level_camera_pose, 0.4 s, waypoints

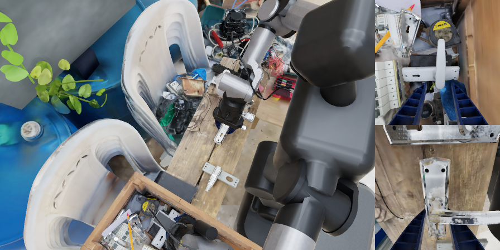R 148 1257 496, -7 99 -13, 88 0 -48, 36. L -50 1175 109, -33 89 31, 53 -10 84, 43. Camera 1295, 0 92 38, 100 0 0
R537814374493599487588500452036 L487794277467589531553490584043

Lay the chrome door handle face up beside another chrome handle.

R538816374493599487588500452000 L486799279466588532554491583042
